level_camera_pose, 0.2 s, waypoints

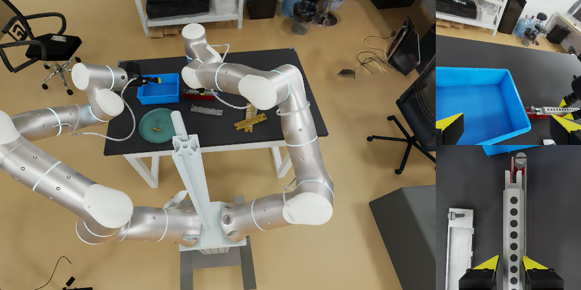R -98 963 874, 3 100 0, 13 0 99, 20. L -357 852 840, 46 67 58, 89 -38 -27, 85. Camera 1036, -2 88 48, 100 2 0
R475741469503600500513500599020 L411713460546567558589462473085

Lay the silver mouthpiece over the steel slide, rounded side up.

R475742470503600500512500599000
